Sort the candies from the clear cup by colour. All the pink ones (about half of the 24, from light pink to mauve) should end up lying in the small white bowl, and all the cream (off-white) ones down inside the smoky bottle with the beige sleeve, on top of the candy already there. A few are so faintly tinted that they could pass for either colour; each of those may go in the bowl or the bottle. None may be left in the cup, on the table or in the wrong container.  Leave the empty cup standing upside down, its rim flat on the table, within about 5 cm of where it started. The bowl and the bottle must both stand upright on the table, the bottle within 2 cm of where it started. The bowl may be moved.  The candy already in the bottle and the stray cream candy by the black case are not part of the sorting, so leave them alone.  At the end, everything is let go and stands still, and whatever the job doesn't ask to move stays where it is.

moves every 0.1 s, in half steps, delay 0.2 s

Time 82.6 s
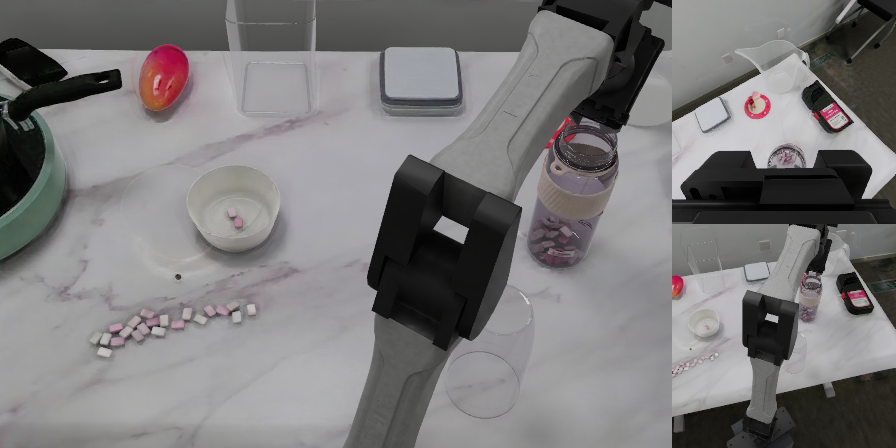C552 R569680427534579552583500444027

R502494500
R502494500
R498456492510500493500
R491420483517500489500
R441418491516504503500
R394418500513510519500
R350442511510516533500
R335466520511524541500
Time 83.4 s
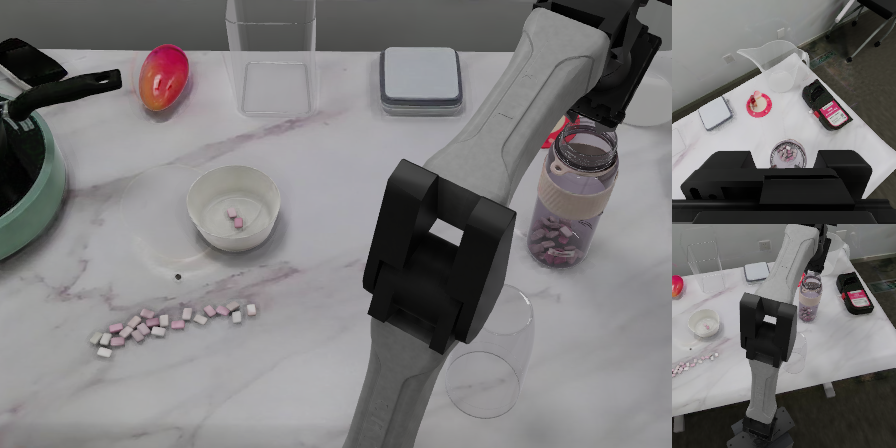C552 R564677425532580551583503444027

R332496504503532546500
R331508490499538548500
R332522470491542547500
R333532462487544545500
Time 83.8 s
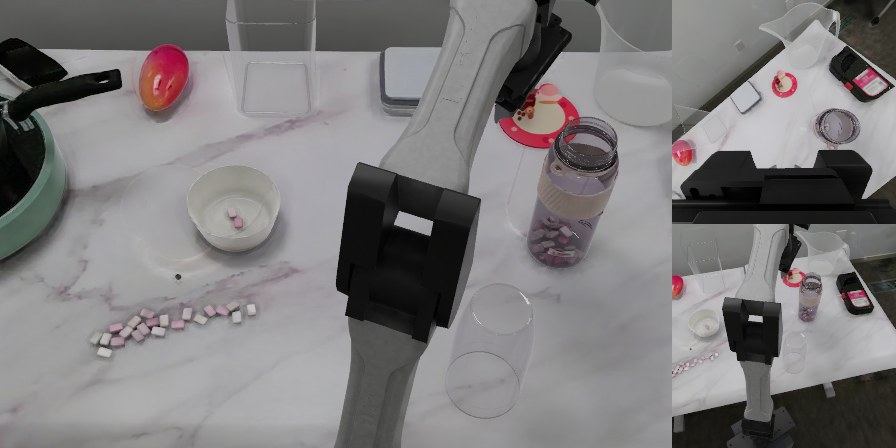C552 R537677428518587546576518438027

R343544449482546539500
R350554441480548535500
R365568428478550529500
R377576425477550525500
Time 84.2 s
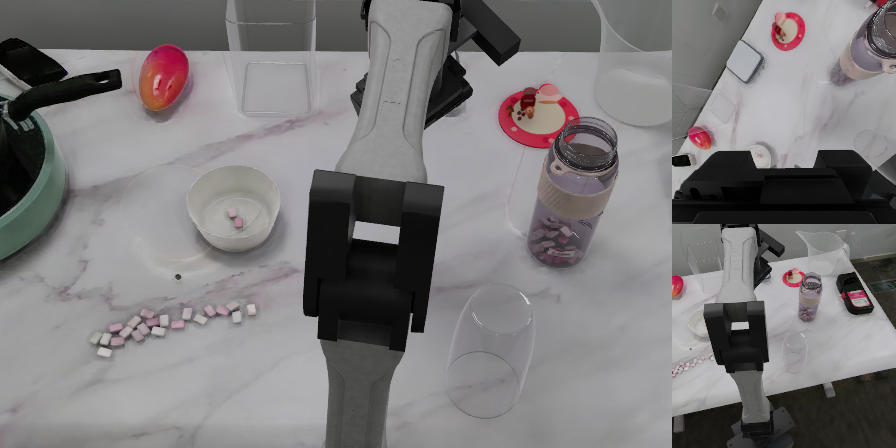C552 R509687421505595532560522423027

R395590424477548517500
R407598425475546514500
R431594448478538507500
R450586471482532503500
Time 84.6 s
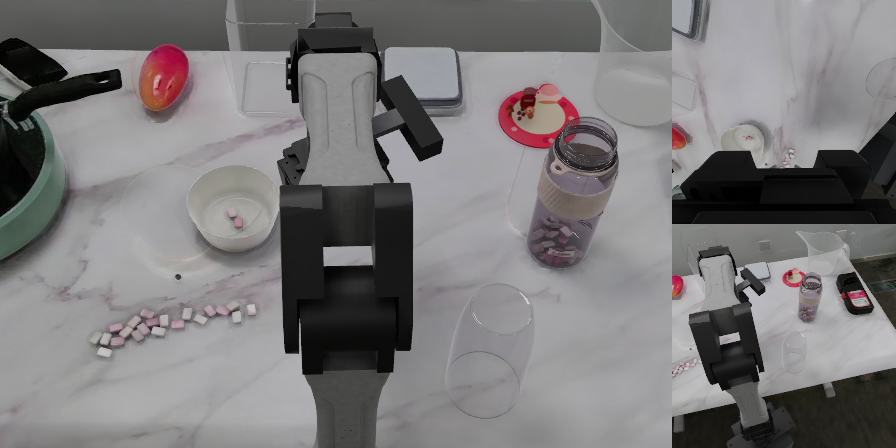C552 R489705408500599513541512410027

R469564492490524503500
R482558493490516501500
R488542493494512500500
R490532495496508500500
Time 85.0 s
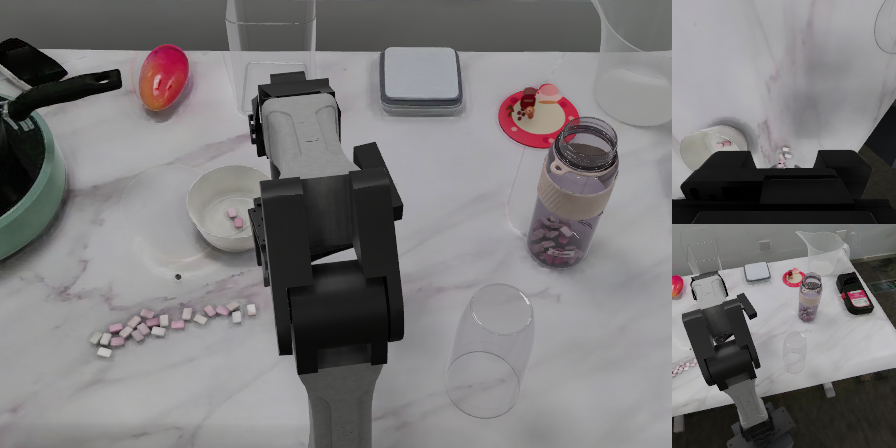C552 R481719403500600504529504404027

R492524494
R494520494
R496514494
R496510494
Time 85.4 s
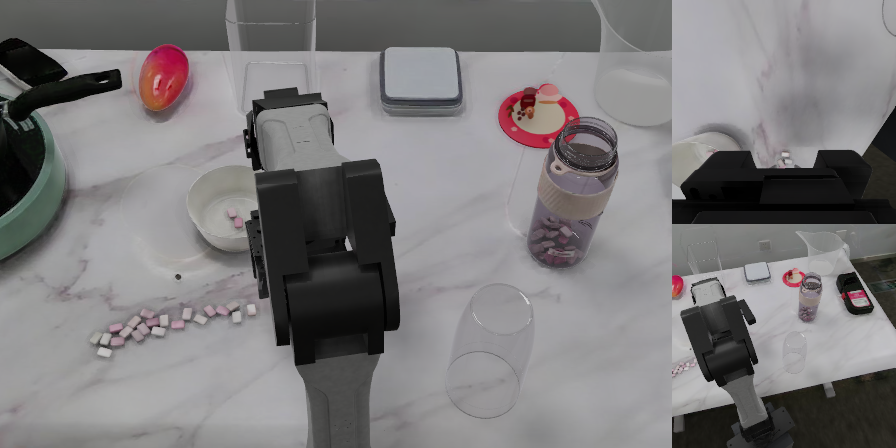C552 R479723402500600502525501403027

R498508496
R498506496
R498506496
R498506496
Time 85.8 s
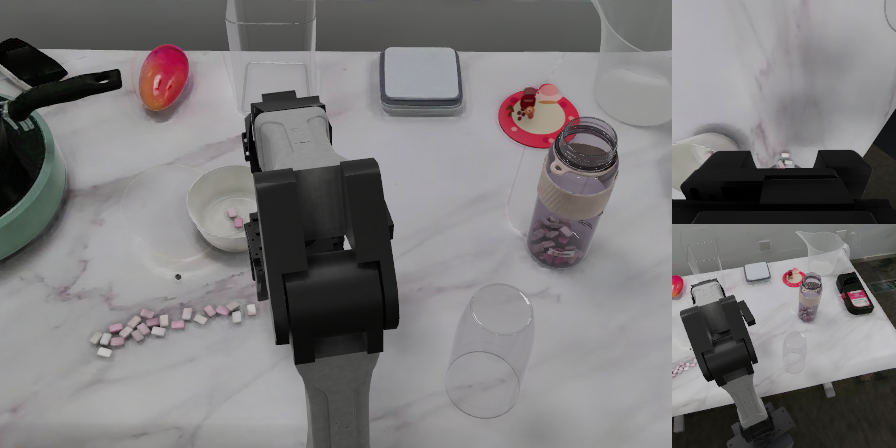C552 R479724402500600501524501403027

R498506496
R498506496
R498506496
R498506496
R498504496
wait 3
